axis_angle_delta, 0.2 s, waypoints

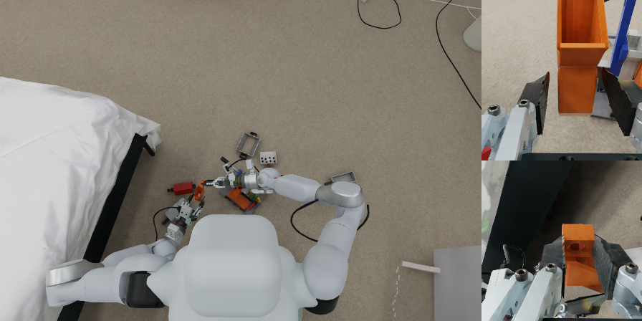R 382 156 259, -3 98 -20, 41 -17 -89, 24. L 340 178 195, 87 -39 -31, -42 -91 -3, 46. Camera 43 -14 1495, 34 0 -94, 1 -100 0

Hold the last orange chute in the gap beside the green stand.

right position: 0.1 0.0 0.0; rotation: 0.83 -0.49 -0.26 0.4; gripper: 1.1
left position: 0.1 0.0 0.0; gripper: 4.5
